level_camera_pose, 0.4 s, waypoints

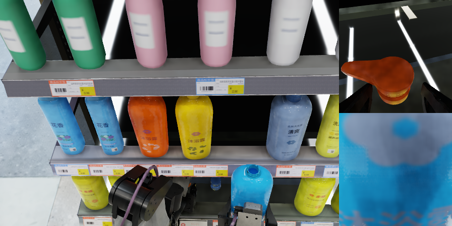R 126 855 448, 23 0 97, 97 -2 -23, 84. L -37 1065 633, 30 43 85, 94 0 -33, 50. Camera 1077, -6 74 67, 100 8 0
R531714362523500597597498477084 L491766408530543585594500467050

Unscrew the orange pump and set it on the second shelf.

R531714362523500597597498477044 L489763399529541586595500468052
